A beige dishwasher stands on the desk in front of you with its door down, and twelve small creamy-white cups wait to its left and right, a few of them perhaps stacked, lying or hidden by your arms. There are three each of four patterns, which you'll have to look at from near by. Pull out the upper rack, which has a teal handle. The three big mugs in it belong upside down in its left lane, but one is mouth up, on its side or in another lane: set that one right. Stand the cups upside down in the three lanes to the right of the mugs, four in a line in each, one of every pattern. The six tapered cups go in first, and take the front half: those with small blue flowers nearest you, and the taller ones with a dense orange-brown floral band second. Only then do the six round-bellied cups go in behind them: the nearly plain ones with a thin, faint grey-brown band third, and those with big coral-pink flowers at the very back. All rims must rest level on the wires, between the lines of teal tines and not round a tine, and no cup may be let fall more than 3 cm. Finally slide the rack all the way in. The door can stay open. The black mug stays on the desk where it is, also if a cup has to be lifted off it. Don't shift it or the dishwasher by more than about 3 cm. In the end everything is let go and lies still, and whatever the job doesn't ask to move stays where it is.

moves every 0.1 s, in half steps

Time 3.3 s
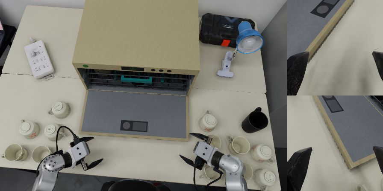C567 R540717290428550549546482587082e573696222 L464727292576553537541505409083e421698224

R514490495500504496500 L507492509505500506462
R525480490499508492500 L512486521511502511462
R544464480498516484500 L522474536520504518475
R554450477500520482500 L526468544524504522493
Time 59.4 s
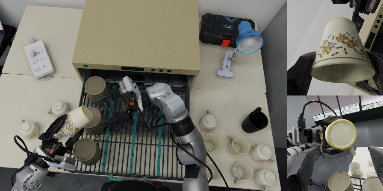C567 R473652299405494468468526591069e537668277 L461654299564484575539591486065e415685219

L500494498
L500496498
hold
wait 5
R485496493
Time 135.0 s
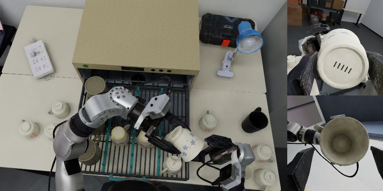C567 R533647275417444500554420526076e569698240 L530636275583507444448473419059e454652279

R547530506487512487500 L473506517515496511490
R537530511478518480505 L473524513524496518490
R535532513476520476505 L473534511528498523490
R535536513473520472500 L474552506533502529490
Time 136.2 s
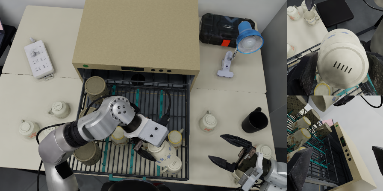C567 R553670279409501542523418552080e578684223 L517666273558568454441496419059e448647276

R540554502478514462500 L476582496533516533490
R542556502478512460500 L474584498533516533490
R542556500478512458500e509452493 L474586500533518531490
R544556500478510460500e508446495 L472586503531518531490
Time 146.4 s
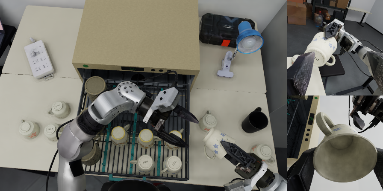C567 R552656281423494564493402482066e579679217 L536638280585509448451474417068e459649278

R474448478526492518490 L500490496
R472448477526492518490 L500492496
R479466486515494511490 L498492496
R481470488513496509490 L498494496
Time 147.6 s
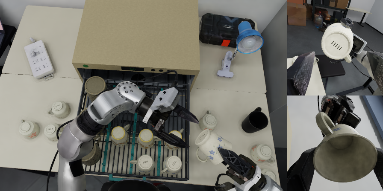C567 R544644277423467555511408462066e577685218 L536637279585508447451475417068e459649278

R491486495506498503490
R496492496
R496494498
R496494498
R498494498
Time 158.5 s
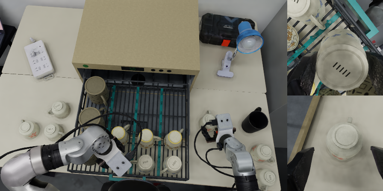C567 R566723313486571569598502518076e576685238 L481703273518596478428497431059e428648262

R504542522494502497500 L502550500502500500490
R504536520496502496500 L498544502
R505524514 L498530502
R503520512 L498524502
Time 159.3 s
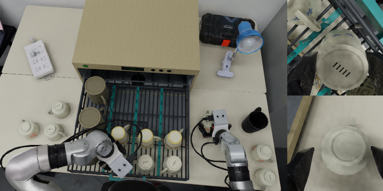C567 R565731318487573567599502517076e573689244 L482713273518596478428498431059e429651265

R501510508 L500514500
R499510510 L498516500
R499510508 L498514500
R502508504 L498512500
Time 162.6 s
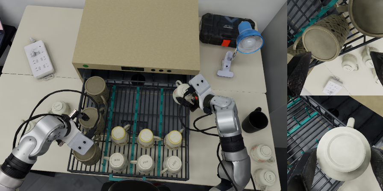C567 R534691332446563556573503568064e564670264 L451692300513597522435525428077e418652247

R443498511499484492490 L456510526519504508500
R445504509497486492490 L454514524517506510500
R439504512497484492490 L448520523517508512500
R417506512497478492490 L434526526520508516500
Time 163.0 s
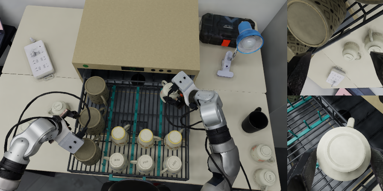C567 R522693333443567548566502575064e558668270 L441696304507594532431528433077e417654244

R445502509499484492490 L452518521515506513500
R451502509499486494490 L451522517515508515500
R451500509497486494490 L443528517515510515500
R435500510498482496490 L429536517516510519500
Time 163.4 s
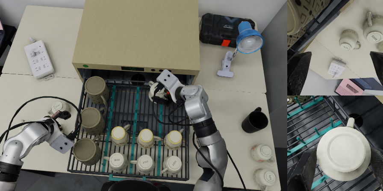C567 R512695334441570540558502581064e550667274 L431701308500591540426527439077e416655241

R455498508500486496490 L429538515512510521500
R471498507500490496490 L429540511510508521500
R480494506502494498490 L429542509510508521500
R484490506 L428544505508506521500
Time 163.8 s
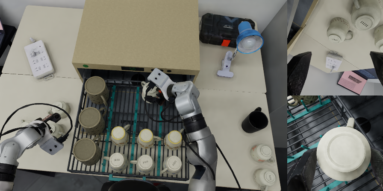C567 R507696335441572536554503584064e543666276 L418708309492589546420521444077e416655240

R492488505 L428544501506506522500
R494486503 L430542501504506520500
R492486501 L425542497504504520500
R492486501 L425544495502502522500
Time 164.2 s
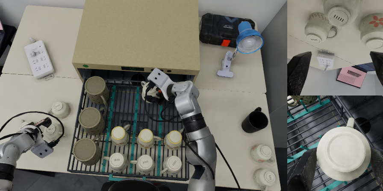C567 R507696335441572536554503584064e543666276 L406717309483586547416512447077e416656241

R494486501 L433542494500502520500
R494490501 L453526496501500514500
R496494500 L459520496501500512500
L463518495501498510500
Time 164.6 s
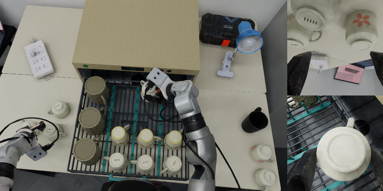C567 R506695335441572536553501585064e542665276 L397722307476585547414505448077e416656242

L461520494499498510500
L467516495499498508500
L471514495499498508500
L478510496
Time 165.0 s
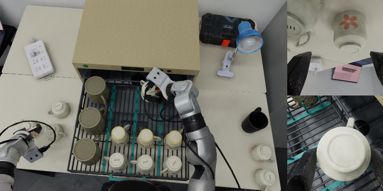C567 R506695335441572537553501585064e542665276 L392725306472584546415500448077e416657244

L482508498
L482508498500498504500
L482508496
L482508496499498506500
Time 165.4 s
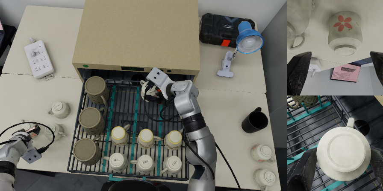C567 R506695335441572537553501585064e542665276 L390727306470584545415498448077e416657245

L484506496
L488504497
L490500497
L494500499
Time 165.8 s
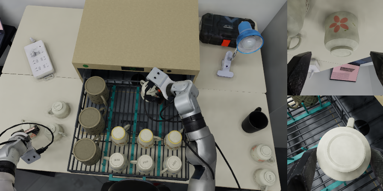C567 R506695335441572537553501585064e542665276 L389727306469584545415497448077e416658245

L496500498
L496500498
L496500498
L496500498
L496500498
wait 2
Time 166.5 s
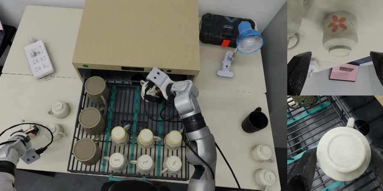C567 R506695335441572537553501585064e543665276 L388727305468584545415496447077e416658246

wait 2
R500516500 L493510509502500500500
R500534498 L488522517504500502500
R498548496 L482530524
R498546498 L482528526
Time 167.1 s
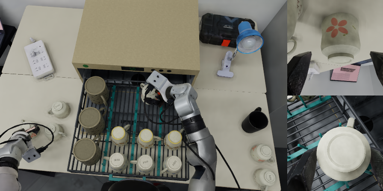C567 R506701335441572536553502585064e544668276 L387732308468583545414495449077e417660250

R498536500 L484522522
R496524500 L485512513
R496522498 L487508511
R496520498 L489510509
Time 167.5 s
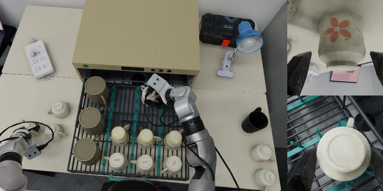C567 R507705335441572536553501585064e544671276 L385735311468583546414496448077e418663254

R498522498 L491512509
R496520498 L491510507
R496514498 L492504505
R498514498 L490504505
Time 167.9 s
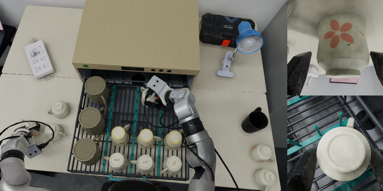C567 R506708335441572536553501585064e544673275 L385737312468583546415496448077e419665256

R498516500 L490506505
R498516498 L492506503
R500518498 L492502501
R504516498496500498514 L494500499502498500469
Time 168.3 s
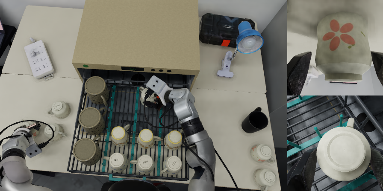C567 R506708335440571537552501585064e544673275 L384739313468583546415496448071e419666258

R504516498496500498509 L494500499500498500469
R504516496496500496506 L496498498500498500481
R504508498 L496498498500498500484
R502508496 L498498498500498500484
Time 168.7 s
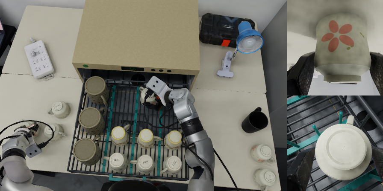C567 R506709335440572536553501585072e543673275 L384739313468583546415496448063e419666258

R502508498 L498498498500500500484
R502504498
hold
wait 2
R502490500 L498486500
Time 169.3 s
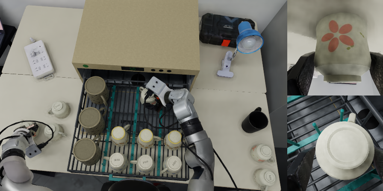C567 R506710335440572536552501585072e543673275 L384738313468583546415497448063e419666257

R502478500 L498474500
R504454500 L505456506504498502490
R502436500 L511446507504496504490
R521426490499500492500 L526430520513490507490
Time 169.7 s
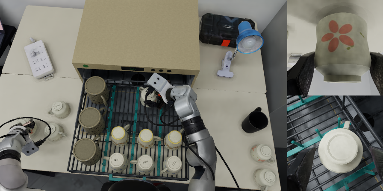C567 R507702335441573536553501585072e544669276 L383729314466581548417498445063e418661254

R540428480498498484500 L541418532519486508490
R560452472496498476504 L554422537521486508490
R563478470495496472500 L558426539519490506490
R567492469493496471500 L558430537517492506490
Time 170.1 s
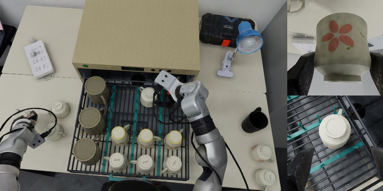C567 R518694331451580534552496585075e549663274 L390716319457573552422498437063e417657249

R544494478496496480500 L543448530512496503490
R546500478496496480500 L549450529512496501490
R554504475496496478500 L553444529514496501490
R572506473495498472500 L568432536516496500490
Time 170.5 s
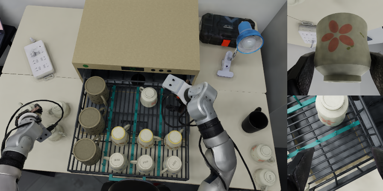C567 R527694326462587530549492587076e554661271 L396708322453569554425500434063e418656249

R546504482496498480500 L553448527512498501490
R548506479496496480500 L555450525512500499490
R556510477496496478500 L563448526512502499490
R572512473495496472500 L577436533514502497490
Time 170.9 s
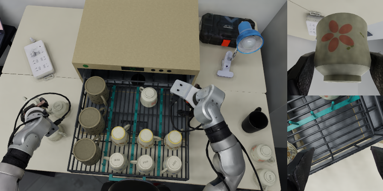C567 R537696322473593527546488588076e559659268 L404700325450566556427503432063e418655250

R548510481496496480500 L563452526510504497490
R550514479494496480500 L562454522508504497490
R558514476494496478500 L568452522508504497490
R574518471492496475500 L587442528510506495490
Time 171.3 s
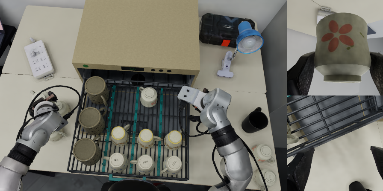C567 R547698318485596522543486589076e562658265 L413694328451565558427505432063e420653253

R550516479494496480500 L564456522510504495490e510502523
R550518479494496480500e514488483 L566460518507506493490e510502525
R558520474494496478500e516488480 L576454521507508493490
R573524469490498477500 L595442525509512493490
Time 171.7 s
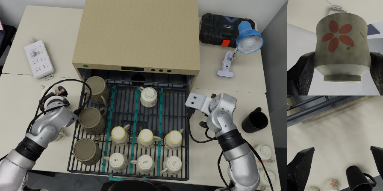C567 R557701313498598517538485591076e565657262 L424689331454565560425507434063e422653257

R548520477493498485500 L568460518505508493490
R550518479492496483500 L564466514503506494490
R560522476492496479500 L574466515503508492490
R576526471491496473500 L594462519503512490490
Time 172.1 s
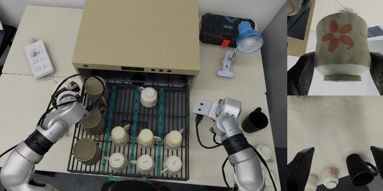C567 R567704308509599513534485593076e568657259 L435685333457567561423509437063e426651262

R552518479494496480500 L570468513503508492490
R552518479494496480500 L569474511501508492490
R560522476492496479500 L577478511499510492490
R575526469490496475500 L596478515497516490490
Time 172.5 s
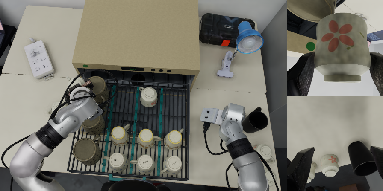C567 R577708303521598507530487595076e570657256 L447683335462570561421509440063e432650267

R554518481494496482500 L569480511499510492490
R552518479494496482500 L567488510497512492490
R560522476492494479500e505498489 L577496509495514492490
R575528469488494475500e507500489 L596500513491518493490
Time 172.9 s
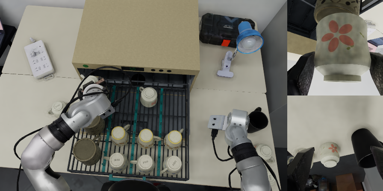C567 R586711299532595503525489596076e572658254 L458684337468574560417508444063e438649272

R556522477490496481500 L569494509495512492490
R556520475492496483500 L563504510493512495490e544488514
R564522472490496479500 L567516510490514497490e548492516
R573526467488494477500 L579532511486518499490
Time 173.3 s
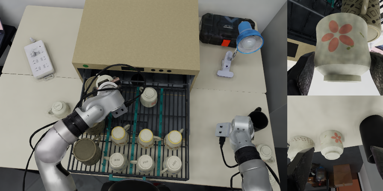C567 R596715294542591498520493598076e573659252 L470688338473578557413506450063e446649276

R554520477490496481500 L553524509490512499490
R548514481493496485500 L539524508492508501490
R544512482494496484500 L533526507492508503490
R544514482493496487500 L535528507492510503490
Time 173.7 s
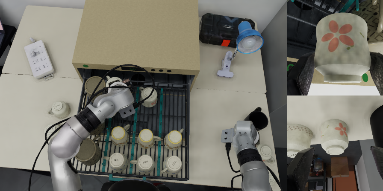C567 R603718290550587495516496599076e573660252 L476694339474581553411501454063e453651278

R538512482495498488500 L527520505494508503490
R533508485495498490500 L525514506494506503490
R525506490497498492500 L520510504496506500490
R523504490497500492500 L518508502
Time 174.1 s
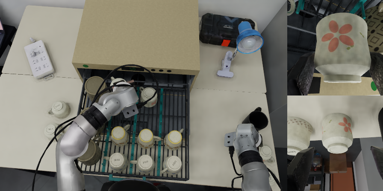C567 R606720288553584494513499599076e574661252 L478698340474582550410498456063e457653280

R523504490497502492500 L514508501498504500490
R523504490497500492500 L516508502
R523506490497500492500 L518508502498504502490
R521506490497500494500 L514506503498504502490
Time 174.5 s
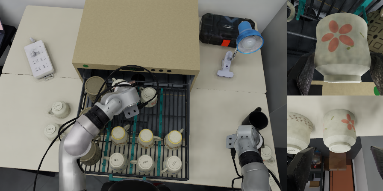C567 R609721287556583493513500599076e574662252 L479700340473583549410496457063e459654280

R517502492 L514502501
R512500497 L510496501
R510500497 L510494499
R510500497 L510494499
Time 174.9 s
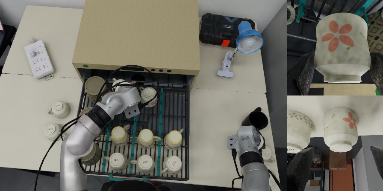C567 R609721287556582492513500599076e574662252 L479701341472583548410495457063e460655280

R510500497 L510494499
R508500497 L510494499
R504500500 L510494499
L508494499
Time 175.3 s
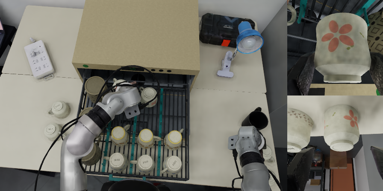C567 R610721287557582492513500599076e574662252 L480701341473583548409495458063e460655280

L508494501
L506496501
hold
hold
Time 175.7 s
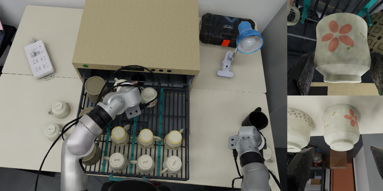C567 R610721286557582492513500599076e574662252 L481701341473583549409495459063e460655280

hold
R508514499502500498500 L500516498
R516526500503500494500 L502534498
R522534500503500494500 L502550496
R524530500504502496500 L498552498
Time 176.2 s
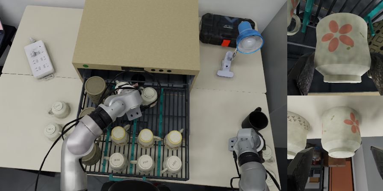C567 R613726286560580493512499599076e573665253 L482706340475584548409496459063e460657281

R522526498 L498546500
R514516499 L496530502
R512512499 L498526500
R512512497 L498524500
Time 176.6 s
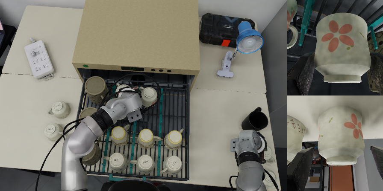C567 R616729286561579494512499599076e573668254 L482711340475584549409497458063e459659281

R510514497 L498526498
R510512497 L498524500
R506508497 L496518500
R508508497 L496518500
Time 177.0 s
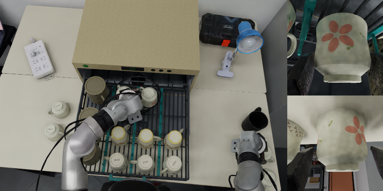C567 R617731286561579494512499599076e572670255 L482714340475584549409497459063e459661282

R508508497 L496518500
R508508497 L496518500
R506504495 L498514498
R504502496502502500470 L498510498498500502514
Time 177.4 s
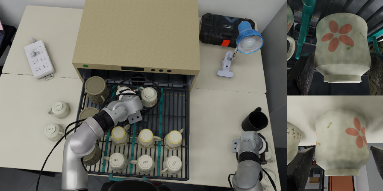C567 R618732286560579494512499599070e572671255 L482715340475583549409497458064e460661282

R502500496502502500470 L498510498498500502509
R502500496502502500481 L496510498498500502506
R502500496500502502483 L496510496
R502500496500502502483 L498508498
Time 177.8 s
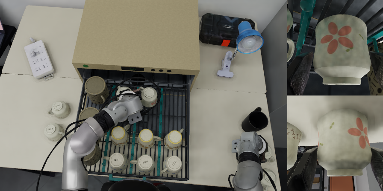C567 R618732286561579494512498599063e572671255 L482716340474584549409496458072e460662282

R502500496500502502483 L498504498
hold
hold
hold
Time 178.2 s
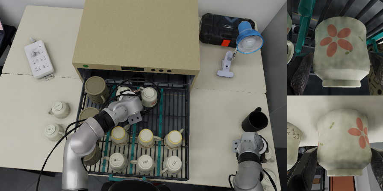C567 R618732286560580494513498599063e572670255 L482716340474583549409496459072e460662282

hold
R500490500 L500488500
R500478500 L500478500
R496456504500496498490 L502452498
R493440507500492498490 L504434498
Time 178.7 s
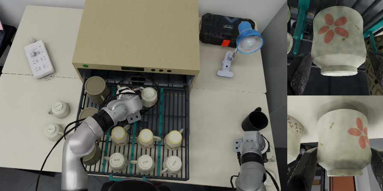C567 R618728286559581495513497599063e573667253 L481711340472582549409495458072e459660281

R479428514500478498490 L499428494501494490500
R464424522498468498490 L491434491500488482500
R449430529498462498490 L483446490500480476507
R441440536496460496490 L485456489501480472507
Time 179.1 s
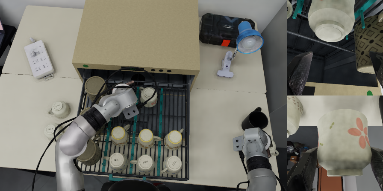C567 R612715289559581504497497600063e575658247 L477701340475584548413503450076e455654280

R447450533498464496490 L489466489502480474500
R443452538500466498490 L485468489502480474500
R438452542502466498490 L487470489500480474500
R434452544502466498490 L483470492500480474500
